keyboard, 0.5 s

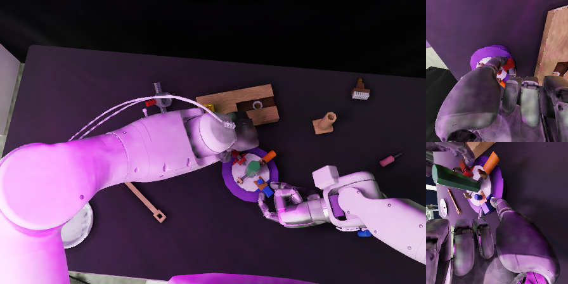R 133 888 115, -59 51 63, 76 7 65, 24, tips -46 -78 198, -42 -110 198, -24 -78 97, -4 -79 90, 16 -86 80. L 53 885 208, -15 99 -7, 75 16 64, 13, tips -40 89 191, -41 111 192, -24 82 99, -5 83 92, 16 87 82. Camera 953, 0 97 26, 100 0 0

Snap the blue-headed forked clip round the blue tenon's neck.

R> d7 r19 s8 z3 thumb -1 1 0 L> x13
